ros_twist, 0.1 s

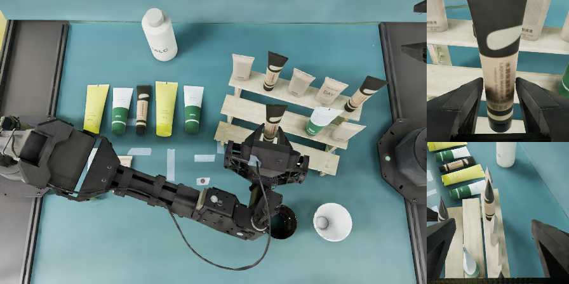R 90 -254 404, 33 80 -50, 92 -39 0, 62. L 27 -96 158, 92 -21 -34, -21 -98 5, 27. Camera -173 -2 778, 27 3 -96, 2 -100 -3

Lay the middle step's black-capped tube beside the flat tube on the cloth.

right_twist: {linear: {x: 0.000, y: 0.000, z: 0.000}, angular: {x: 0.00, y: 0.00, z: 0.00}}
right_gripper: {position: 0.062}
left_twist: {linear: {x: -0.040, y: 0.126, z: -0.031}, angular: {x: 0.00, y: 0.61, z: 0.08}}
left_gripper: {position: 0.012}
